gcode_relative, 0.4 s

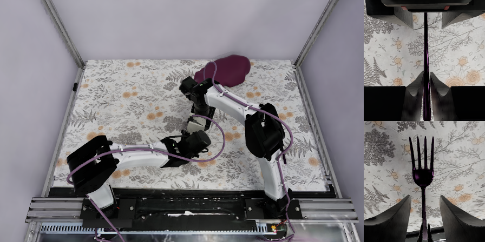R 315 -38 85, 14 -6 -99, -34 -94 1, 38. L 239 -11 88, 72 -25 -64, -33 -94 -1, 7. Camera -175 25 969, 51 1 -86, 0 -100 -1

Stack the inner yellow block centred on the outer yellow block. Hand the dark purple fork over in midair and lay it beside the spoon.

T1 G91 G1 X-0.3 Y-0.5 Z-0.1 A0.0 B0.0 C0.0 S32.4
T2 G91 G1 X0.0 Y0.0 Z0.0 A0.0 B0.1 C-0.1 S0.0
